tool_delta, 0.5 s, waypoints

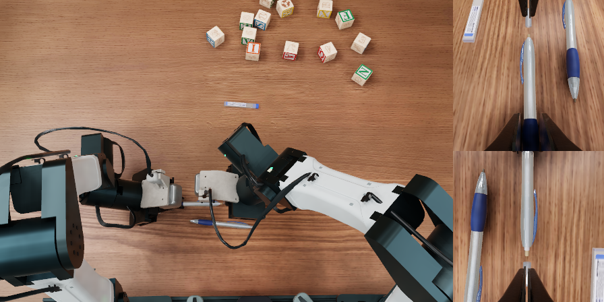R 10 867 184, -39 92 -2, -1 2 100, 5. L -95 883 183, 79 61 -1, 1 -2 -100, 17. Camera 898, 0 95 32, 100 0 0

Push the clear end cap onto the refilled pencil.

R501500503499500501497 L501500500500501499499
